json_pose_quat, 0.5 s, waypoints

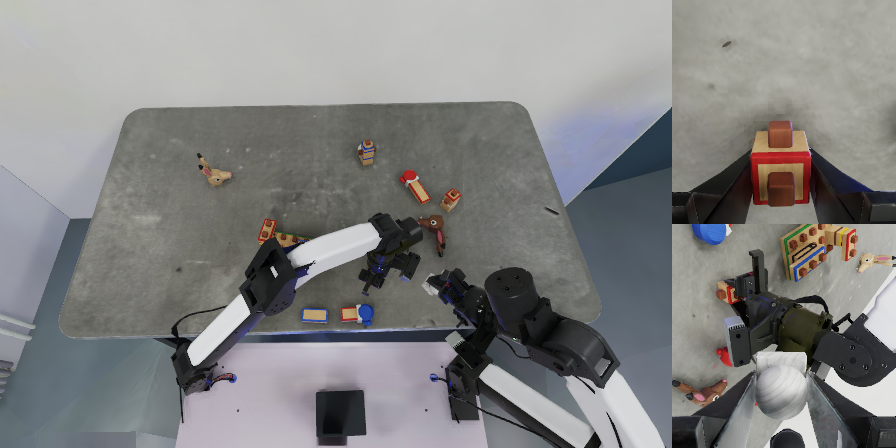R 135 -200 262, 55 48 -68, 33 62 71, 31. L 248 -113 17, -1 0 -100, -89 46 1, 31. Camera -90 -9 918, 48 0 -88, 0 -100 0
{"right": {"position": [0.135, -0.200, 0.262], "rotation": [0.212, 0.270, 0.876, 0.339], "gripper": 0.031}, "left": {"position": [0.248, -0.113, 0.017], "rotation": [0.003, 0.522, -0.853, -0.002], "gripper": 0.031}}

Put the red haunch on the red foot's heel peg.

{"right": {"gripper": 0.000}, "left": {"position": [0.250, -0.113, 0.028], "rotation": [0.000, 0.522, -0.853, 0.001], "gripper": 0.000}}
